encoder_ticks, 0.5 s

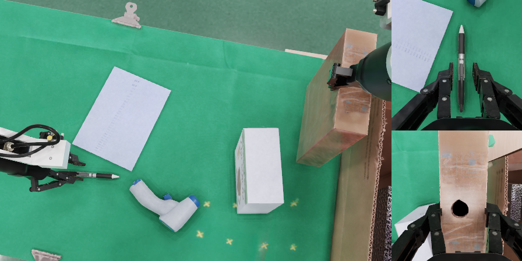R joints 132 -74 -132 35 -54 -66 101, 600 -261 276, 30 1 -96, -1 -100 -1, 48. L joints -75 52 54 -40 86 71 6, 404 216 48, 8 -46 -89, -99 -14 -2, 28. Camera 283 -66 895, 29 6 -95, 21 -98 0
3546,1206,541,2444,1431,1302,3198,48,1196,2636,2661,1591,3025,2855,2117,28

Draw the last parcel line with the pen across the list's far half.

3546,1206,539,2444,1428,1305,3197,1,1196,2636,2661,1591,3026,2853,2117,28
